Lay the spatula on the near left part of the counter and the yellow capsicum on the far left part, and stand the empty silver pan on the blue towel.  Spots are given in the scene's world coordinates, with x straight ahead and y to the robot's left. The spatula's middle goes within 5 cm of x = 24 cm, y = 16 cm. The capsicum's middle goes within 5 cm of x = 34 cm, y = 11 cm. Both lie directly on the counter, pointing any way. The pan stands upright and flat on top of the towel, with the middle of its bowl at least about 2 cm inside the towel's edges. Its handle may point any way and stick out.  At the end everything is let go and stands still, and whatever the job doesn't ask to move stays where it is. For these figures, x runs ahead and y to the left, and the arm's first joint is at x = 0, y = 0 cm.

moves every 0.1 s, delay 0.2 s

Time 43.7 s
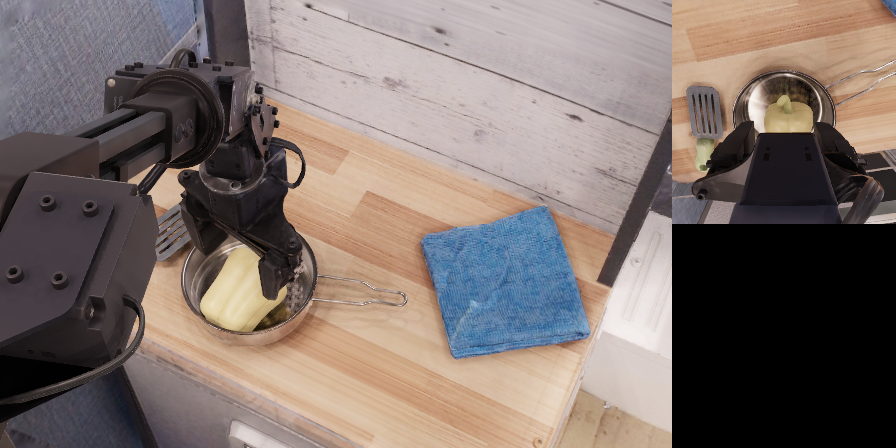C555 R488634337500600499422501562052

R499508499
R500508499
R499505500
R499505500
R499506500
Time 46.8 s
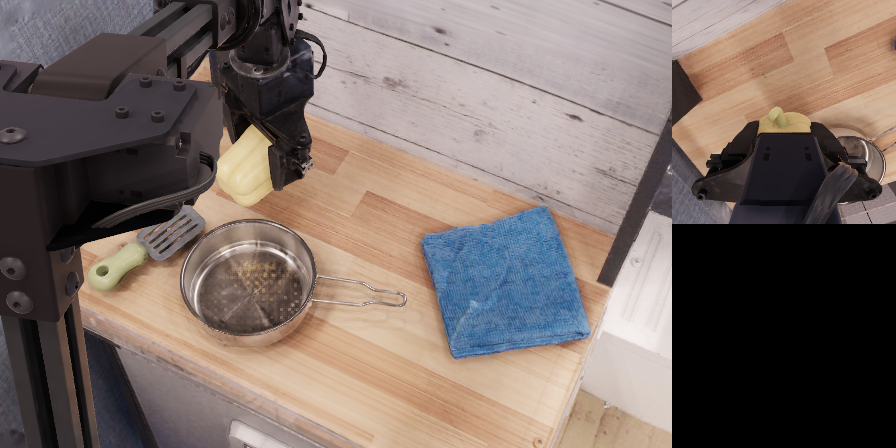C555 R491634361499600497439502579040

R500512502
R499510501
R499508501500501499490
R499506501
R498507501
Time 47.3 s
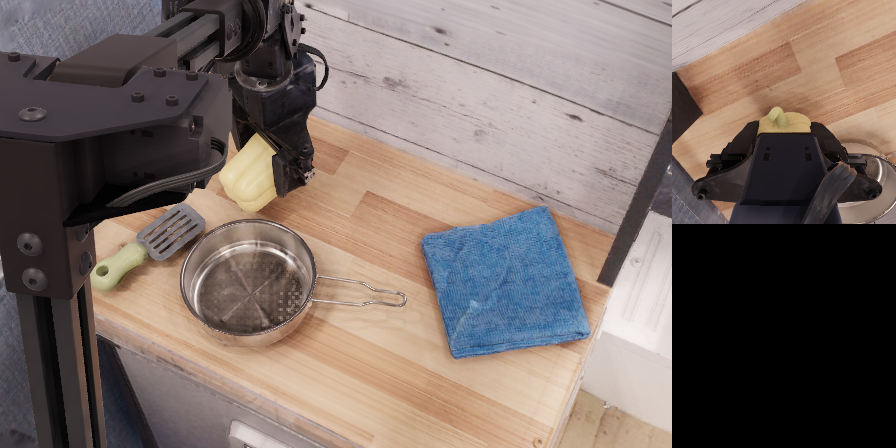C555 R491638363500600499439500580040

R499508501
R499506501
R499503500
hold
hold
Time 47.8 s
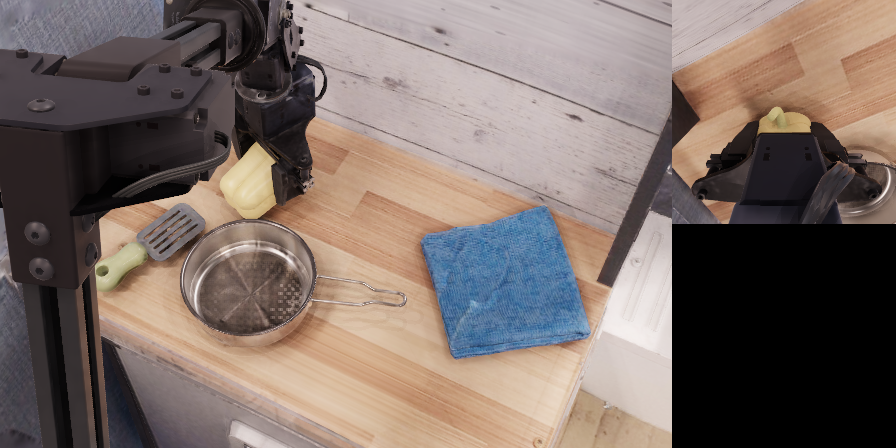C555 R491641363500600499440500580040

hold
R499500503500500500514
R500499504500501500513
R500499503499500500509
hold
R500499502
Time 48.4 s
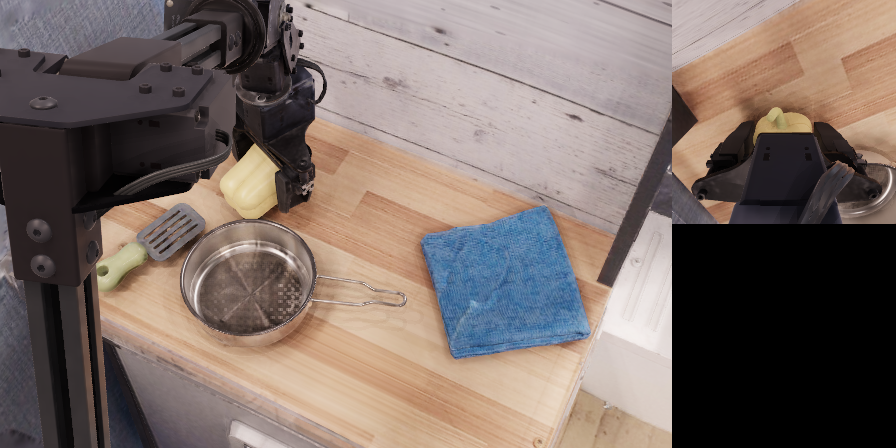C555 R491642363500600499440501580051

R500499502
R500499502
hold
hold
hold
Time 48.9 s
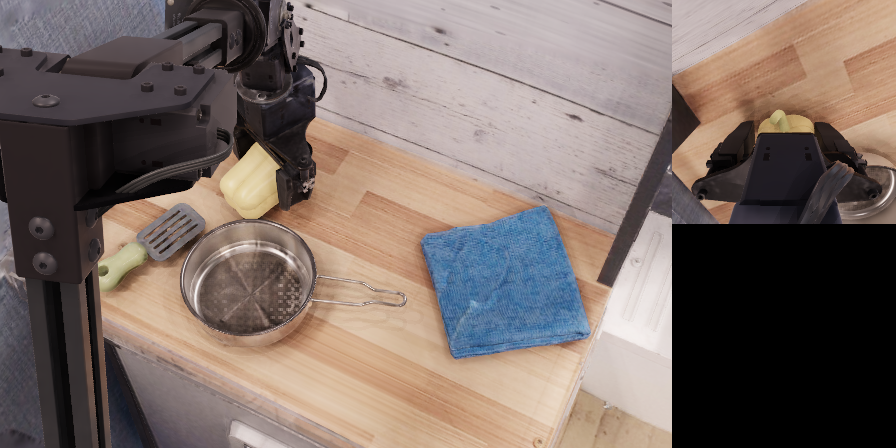C555 R491642364500600499440501580051

R502485500
R504472501
R508470495502508500500
R509472488503516500500
R512482479501519499500
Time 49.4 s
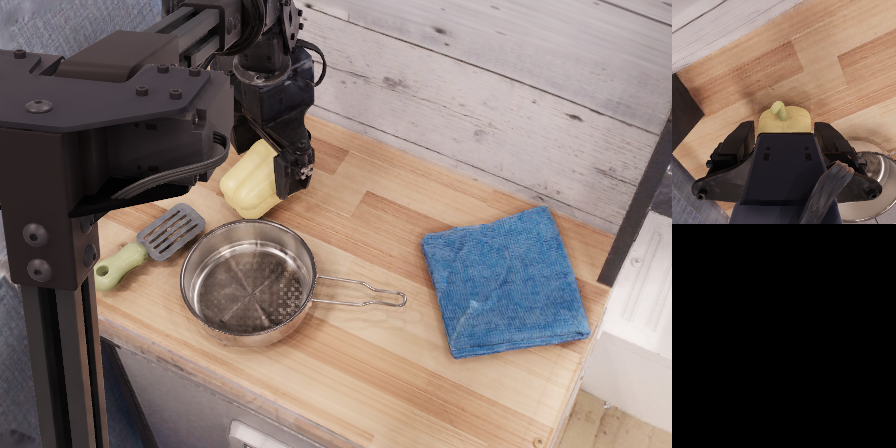C555 R491637363499600497441502581051

R515492473500520499500
R515499471500520500487
R515500472501519500487
R515502472501519499492
R514502472501520499500
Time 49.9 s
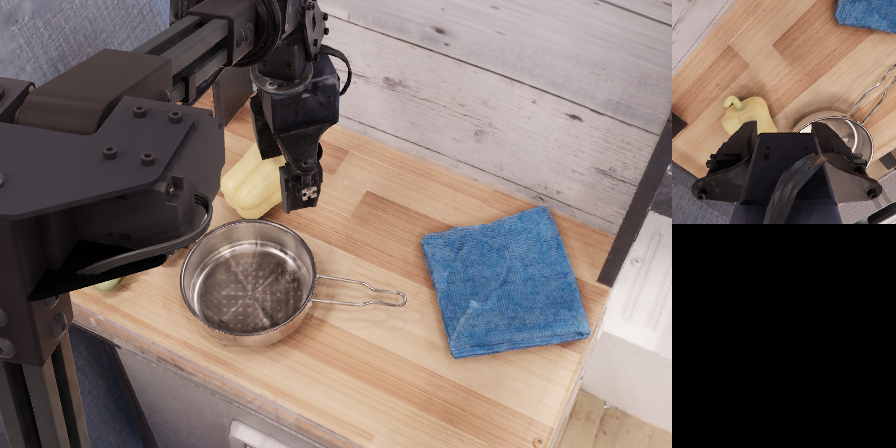C555 R496631353499600497469502595043

R509501483501512500500
R509502485501510500500
R509504485502512499500
R510504483501512499500
R507501490501508499500
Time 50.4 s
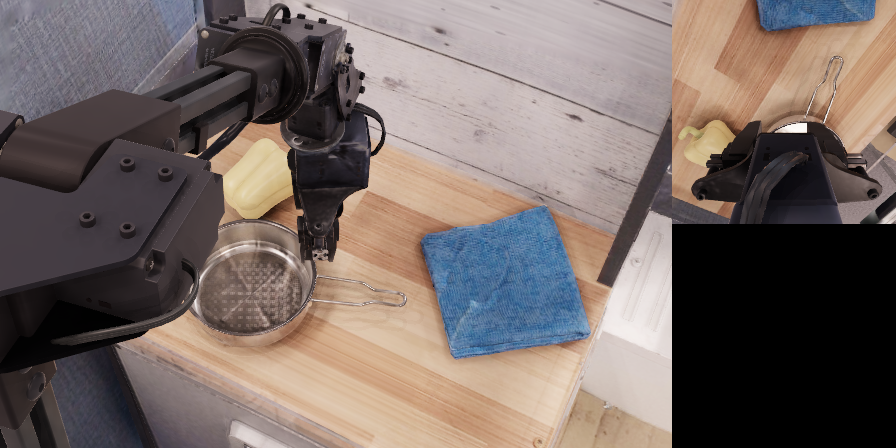C555 R501632344499600498494502600039

R505503493501506499500
R504506494501506500500
R505506493500505500500
R505506494501505499500
R504506495501506499500
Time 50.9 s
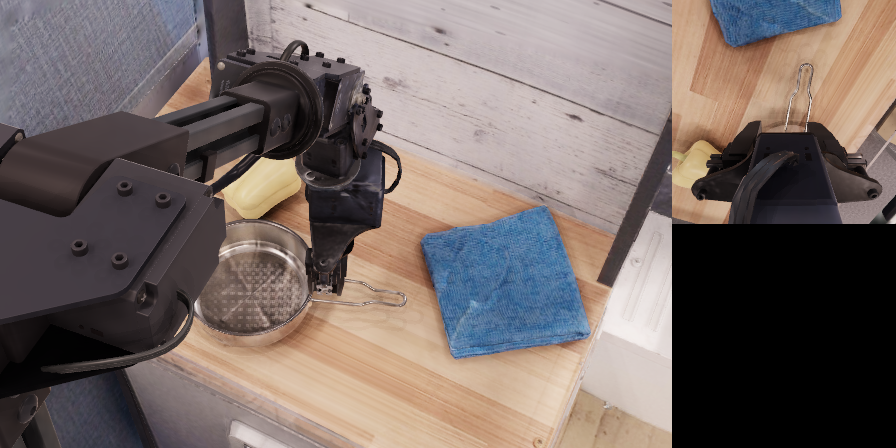C555 R503634339499600498506502600039

R504506494500505500500
R504506495500505500500
R503504496501504500500
R502502497
R502501498
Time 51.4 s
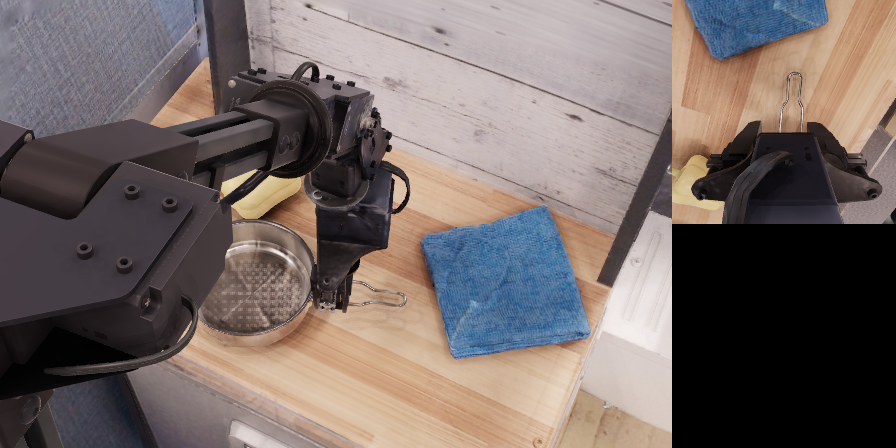C555 R504637338499600499513501599039

R502501499
R502501499
R502501498
hold
hold
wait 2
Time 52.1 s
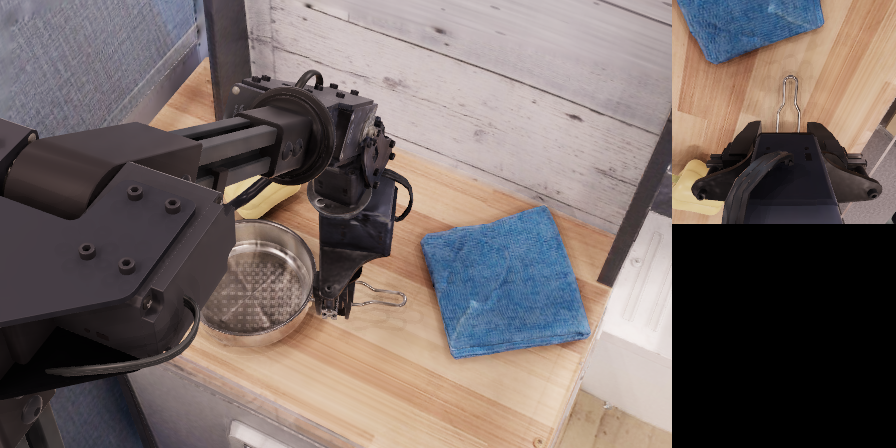C555 R505637337499600500514500599039

R501503500
R501506500
R500507499
R500507498
R500507499
R500509499
R499506500
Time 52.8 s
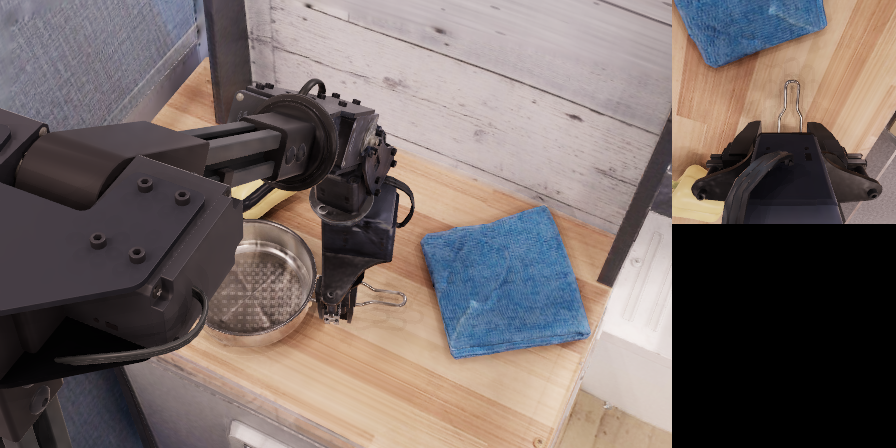C555 R505639337500600501514499599039

R499504498499499500462
R499502499499499500462
R499501500499500500477
R499501500499500501479
R499501500500500501479
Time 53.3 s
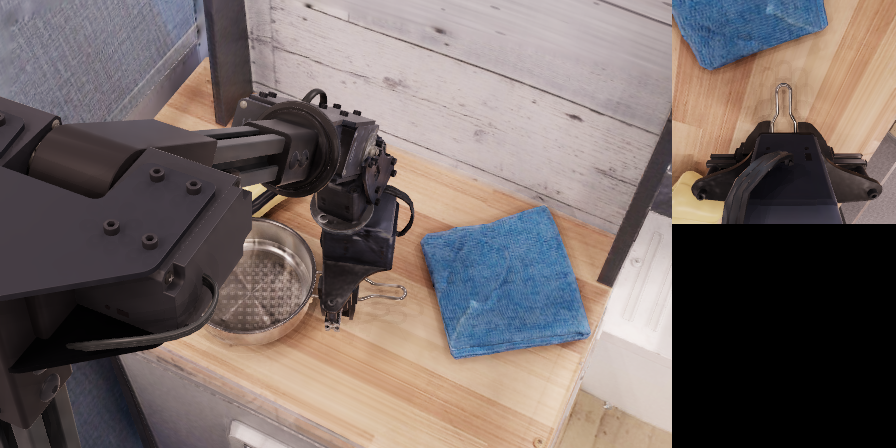C555 R505641337500600500515500599022

R500501500499499500479
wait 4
R501491501500503500490
R502481503500506500490
R506478500500512500490
R511478500502516499490
R515482497502518499490
R519486495502519498490
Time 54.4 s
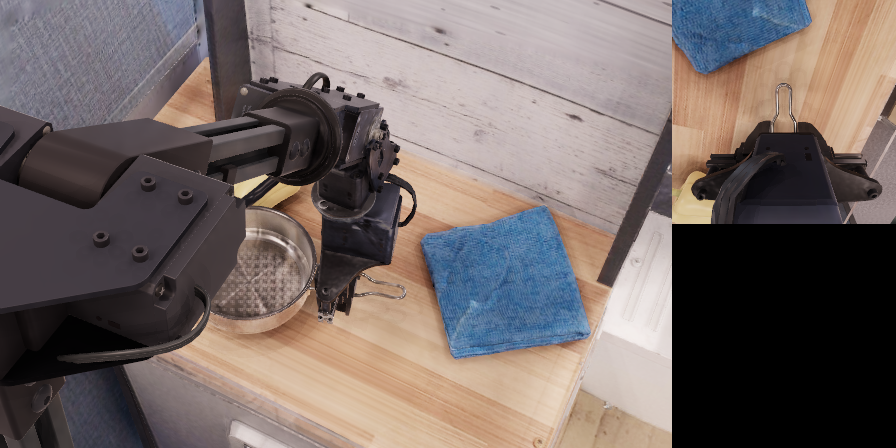C555 R506638336498600497526503597022

R520489494502519498490
R521491493502518499490
R521493493502518499490
R521493493502519499490
R521495492501519499490
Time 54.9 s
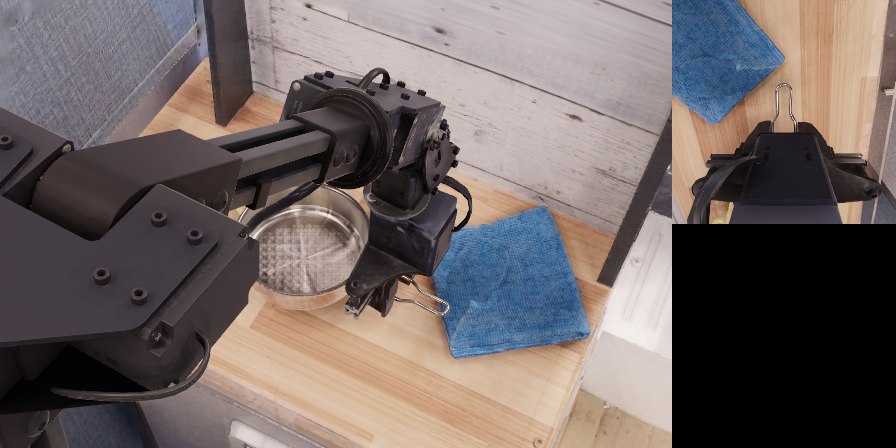C555 R515634334498600498555502583022

R521495492501519499490
R520496492500519499490
R520496492500519499490
R520496492501519499490
R520496491501518499490
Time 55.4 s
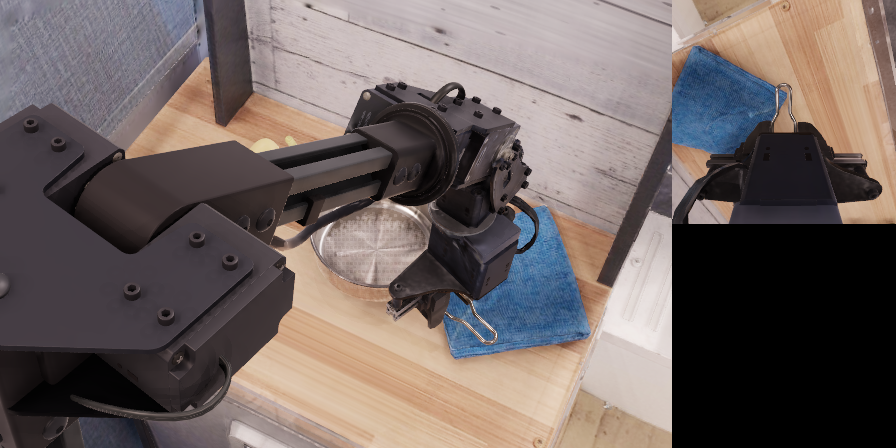C555 R525633331498600500580502560022

R520498491500519499490
R521499492500519499490
R518504493500518499490
R515506494501516499490
R510504495501511499490
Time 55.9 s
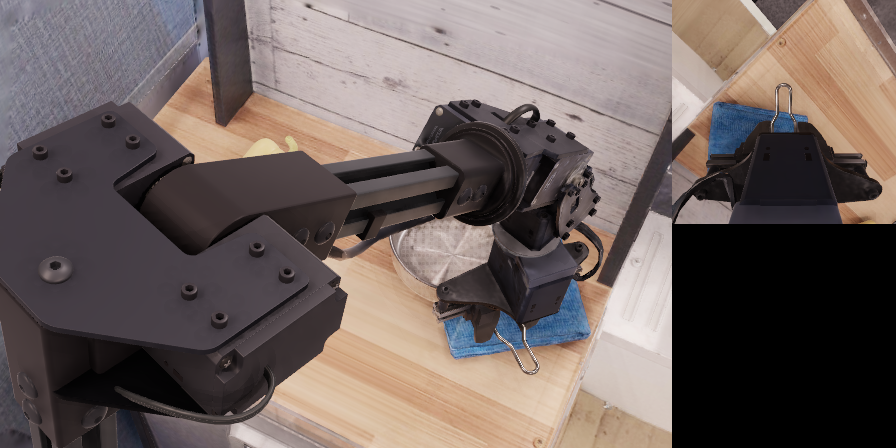C555 R534634327498600500595502531022

R507503498501507498490
R505503501501505498490
R503504501501504499490
R503505500501503499490
R502504500501503499490
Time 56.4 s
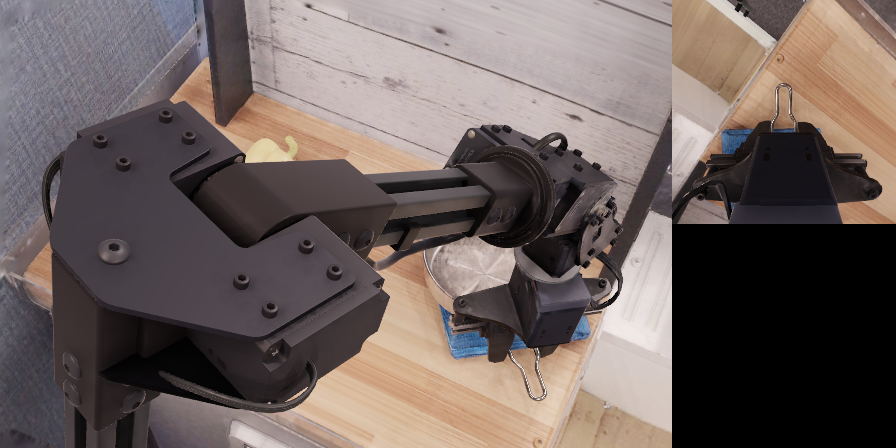C555 R537638325497600499599503517022

R502504500501504499490
R502503499501503499490
R502501499
R502500499
R502500499
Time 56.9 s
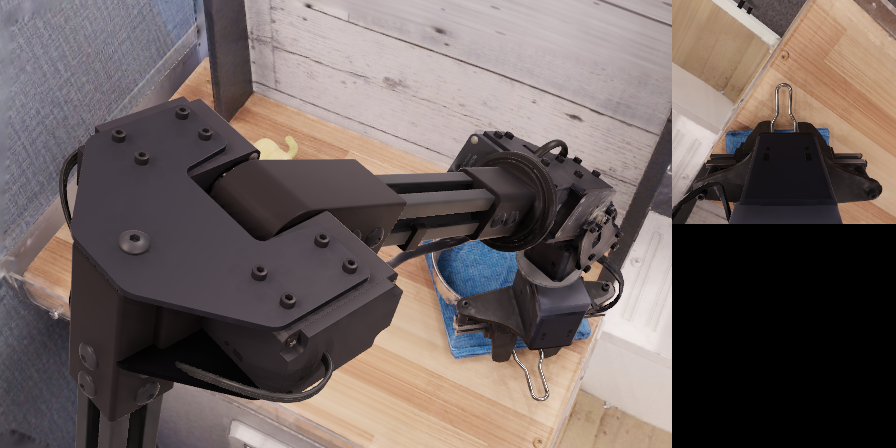C555 R538640326499600500599501514022

R502500500
R502499499
hold
R501499499500501500515
R501499500500501500515
R501499500500501500512
R501496501
R501485502
R502475503
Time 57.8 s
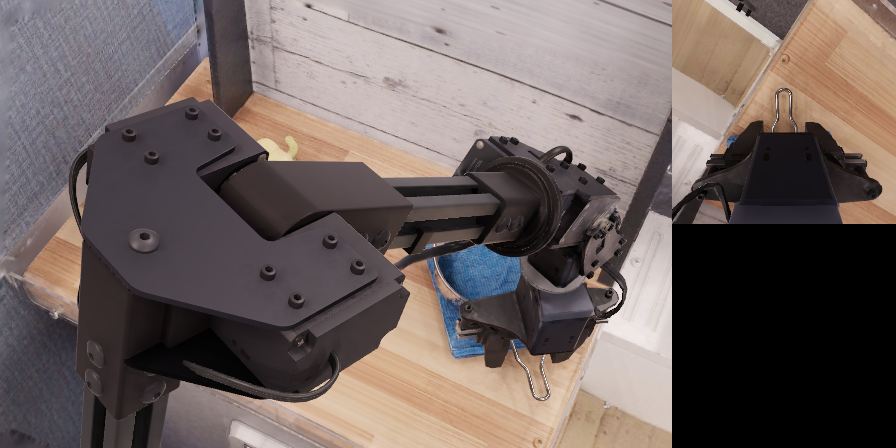C555 R538641325499600500599501512036

R502462503
R502455503
R502459503
R502467502
R500481501
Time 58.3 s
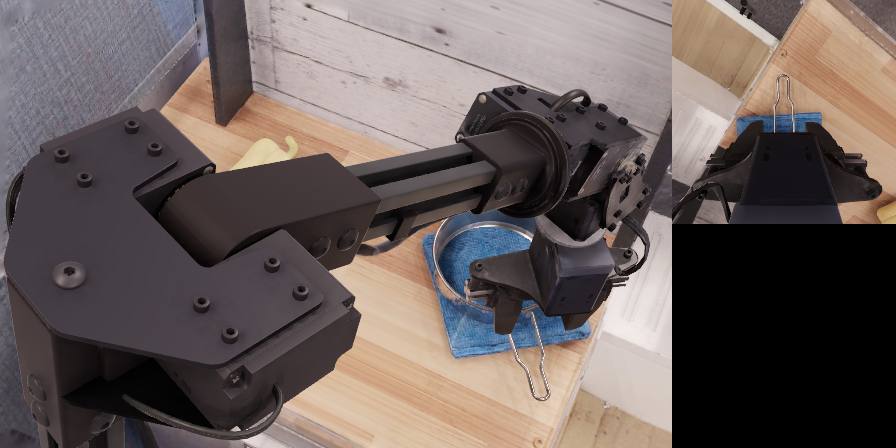C555 R539628326498600500599502512036

R500491501
R500496500
R500497500
R499497500
R500497500
R500498500
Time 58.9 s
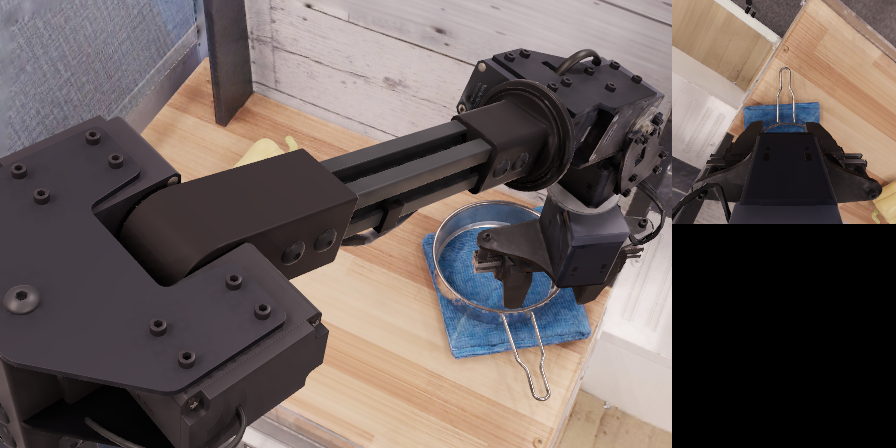C555 R539622326499600500599501511036

hold
hold
hold
hold
hold
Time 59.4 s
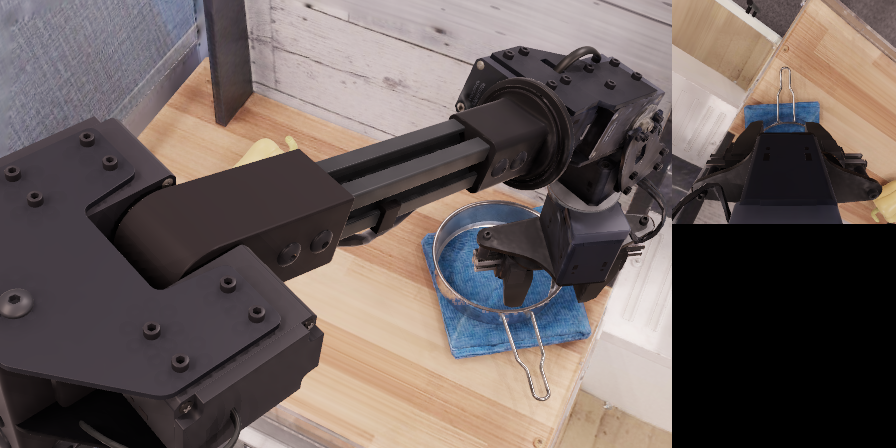C555 R539622326499600501599501512036

hold
hold
hold
hold
hold
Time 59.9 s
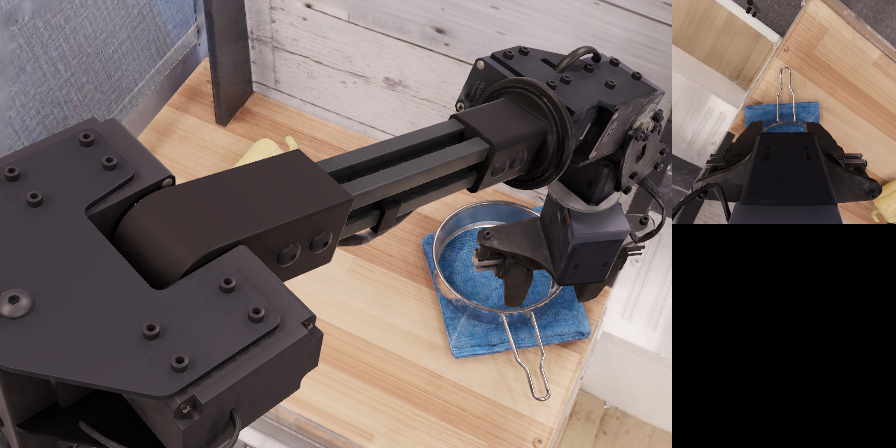C555 R539622326499600501599501512036

hold
hold
hold
hold
hold
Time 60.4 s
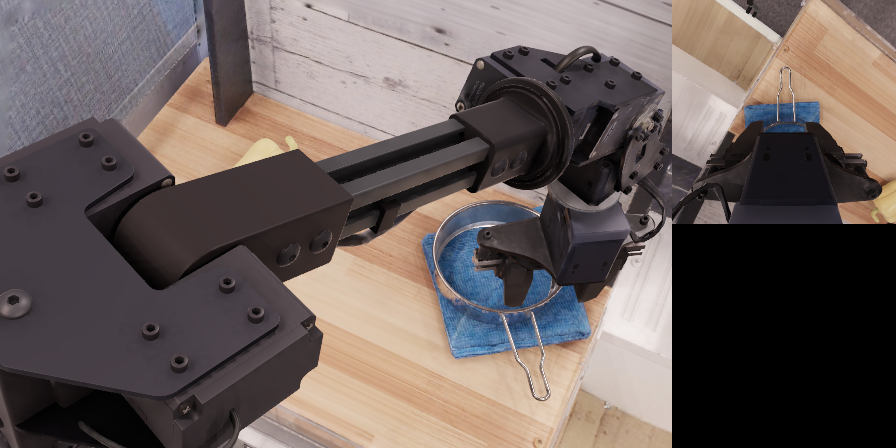C555 R539621326499600501599501512036

done
